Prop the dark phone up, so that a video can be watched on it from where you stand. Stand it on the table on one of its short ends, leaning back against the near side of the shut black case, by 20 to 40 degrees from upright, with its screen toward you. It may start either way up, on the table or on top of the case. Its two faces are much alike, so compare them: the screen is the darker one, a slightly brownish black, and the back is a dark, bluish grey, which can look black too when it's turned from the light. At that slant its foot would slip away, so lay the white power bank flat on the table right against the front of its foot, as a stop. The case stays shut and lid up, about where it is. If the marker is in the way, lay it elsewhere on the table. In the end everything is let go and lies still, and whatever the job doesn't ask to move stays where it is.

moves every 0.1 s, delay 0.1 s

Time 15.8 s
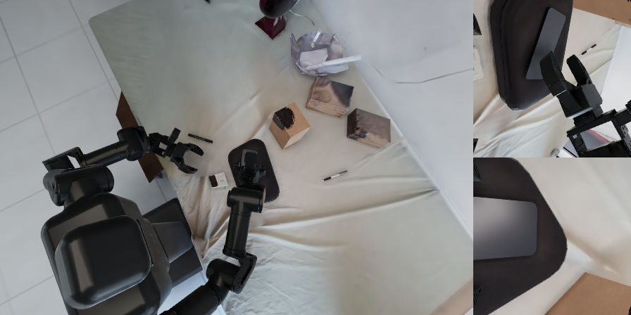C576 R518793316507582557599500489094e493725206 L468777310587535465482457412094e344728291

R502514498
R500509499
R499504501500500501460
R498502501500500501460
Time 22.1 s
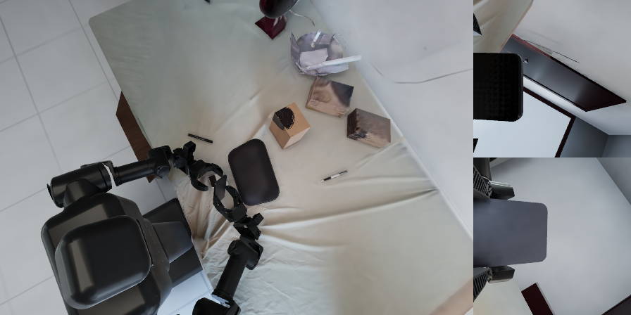C576 R484767281442473577561548563069e480741170 L488761283579474444439452437094e366743286

L510496492500500500500e502499506
L504498496500500501461
L502498499500500500461
L500499500500500500466
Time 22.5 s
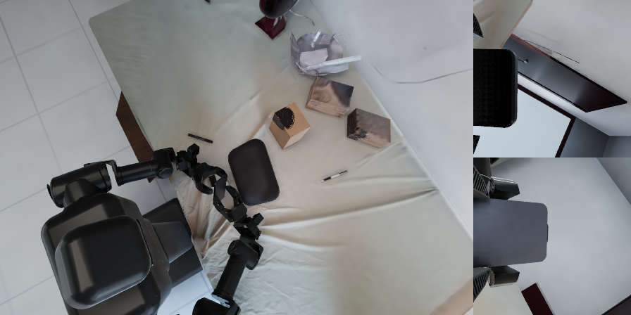C576 R484767281442473577561548563069e480741170 L491760281579475444440451437074e368743287

L500500500500500500481
L500500500500500500488
L500500500500500500488
L500500500500500500487
R500500500500500500526
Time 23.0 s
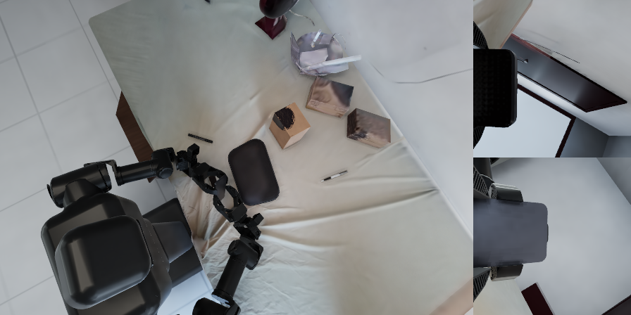C576 R484767281442473577561548563069e480741170 L491760281579475444439451437069e368743287

R500500500500500500526
R500501500500500500522
R500501499500500500510
hold
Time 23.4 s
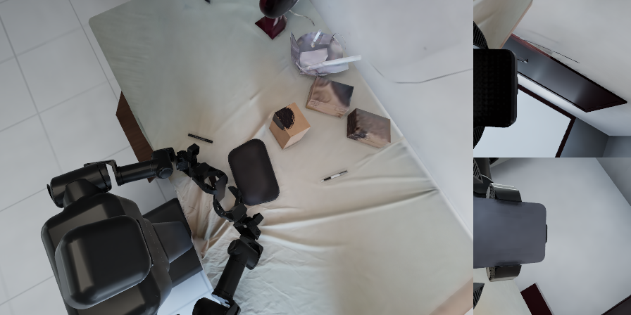C576 R484767282442473577561548563093e480741170 L491760281579475444439451437069e368743287

hold
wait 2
R502502497
R504503494
R511505486 L498501502
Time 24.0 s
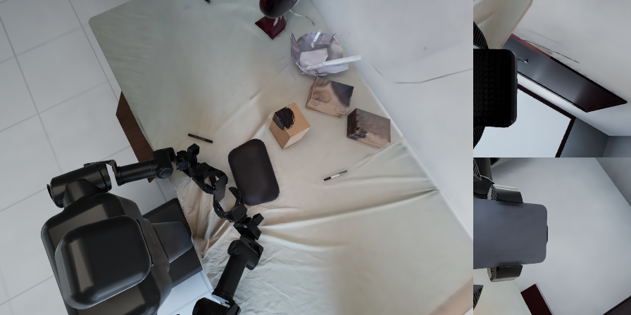C576 R484767281442473577561548563094e481741170 L491760281579475444440451437069e368743287

R516506479 L496502504500499500490
R518506473 L496504508502497502490
R517504469 L497505510504495503490e489495505
R512502477 L498502507503496502490
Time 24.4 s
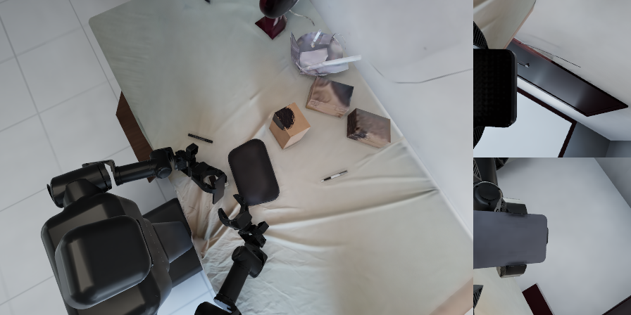C576 R490769271442473577561548563094e482740166 L490762283581477446443451434069e366743287

R510499478 L501503505504495503490
R510496472 L505505507506492504490
R511498470 L505504508507492504490
R510497470 L506503509507491504490
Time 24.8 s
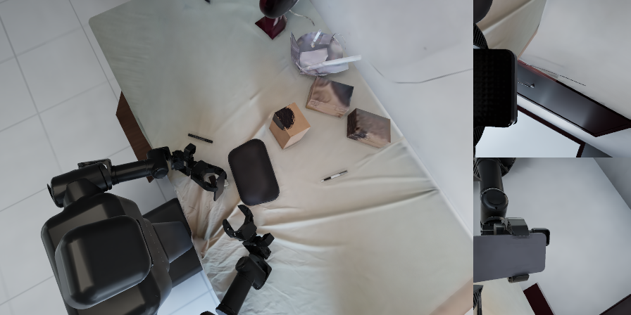C576 R495769260442473577561548563094e483738159 L491764286587486452452453426069e363741287

R510496468 L507504509507490505490
R509498473 L506503507505492504490
R506498482 L507504508507491505490
R505498487 L510507511509487507490
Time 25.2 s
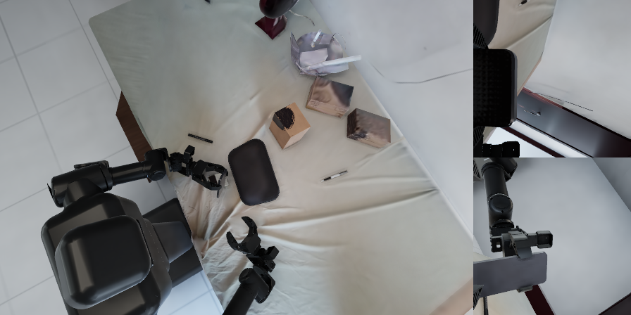C576 R498768249442473577561548563094e484736152 L494767289593497464466458416069e360740285

R503498493 L510506511510486507490
R501499498 L510506511510487507490e496498497
L510505510509488507490e498499500
L510505508509489507490
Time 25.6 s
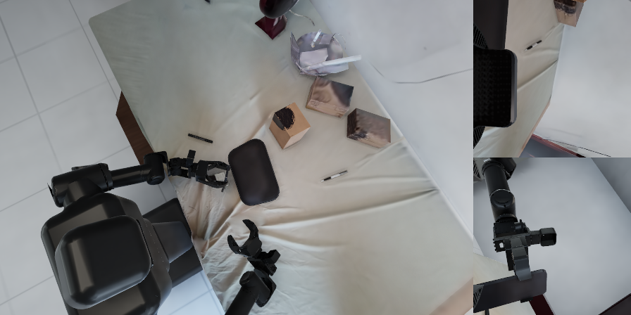C576 R499768246442473577561548563094e484735150 L498771295598513485489469406069e359740282

L511505508509488507490
L511505509510487507490
L512504509510487506490
L512504509509488506490e511505502
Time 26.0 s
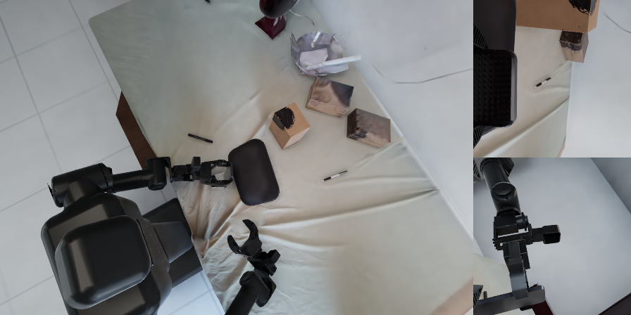C576 R499768246442473577561548563094e484735150 L502776300597525506511484402069e360741280

Re505496498 L511505508508489506490e512505507
Re506496498 L510504507508491505490
R499502500 L508503503505494502490
L506504502502497501490
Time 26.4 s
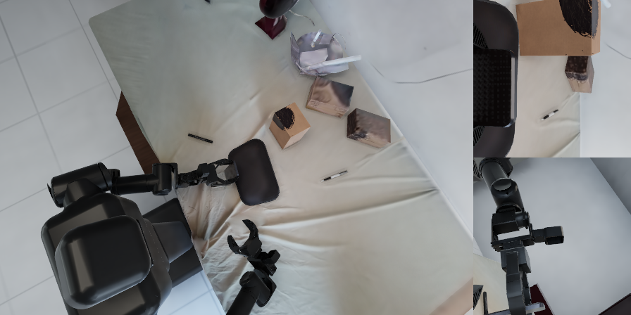C576 R499768246442473577561548563094e485734150 L506779304592532524527496404069e365743280

L503506502502498501490e505501511
L503505502502498501490e504500513
L503505501502499501490
L503504500
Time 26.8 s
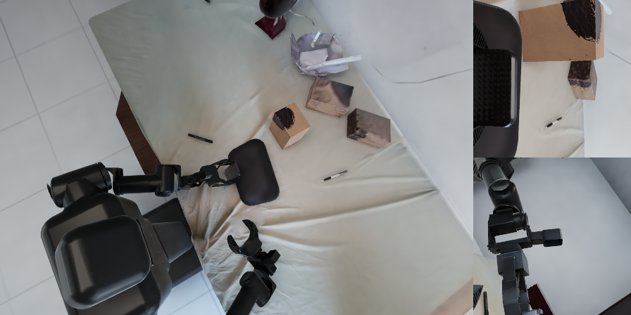C576 R499768246442473577561548563094e485734150 L507781305590533528530500405069e367744282

L501505501
L501503500e502499509
Le501499509
L502498500
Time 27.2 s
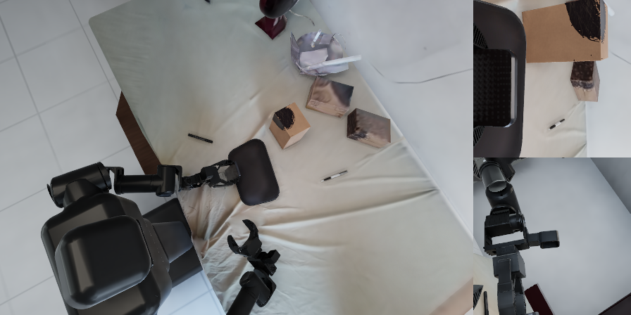C576 R499768246442473577561548563094e485734150 L507784305590533529531500405069e368744283

L502498500
L501498501
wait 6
L500504500499500501490
L501508500
L501514501499500503490
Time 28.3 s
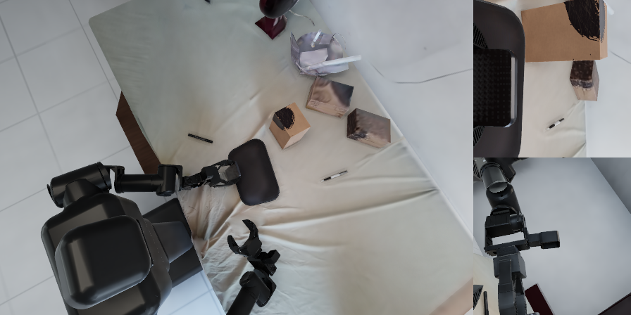C576 R499768246442473577561548563094e485734150 L507784305590533529530500405069e368744284

L500518500499499504490
L500516499499500504490
L499513498499500504490e503500509
L500508499e502499510
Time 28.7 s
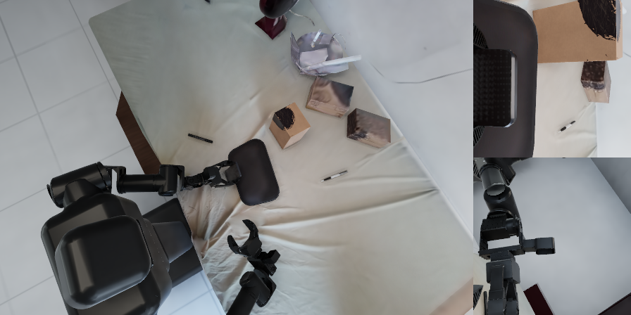C576 R499768246442473577561548563094e485734150 L507790305588538529531500405069e370744284

L500507499500501502490
L499505498499501501523
L499502500500500501523
L499502500500500501519
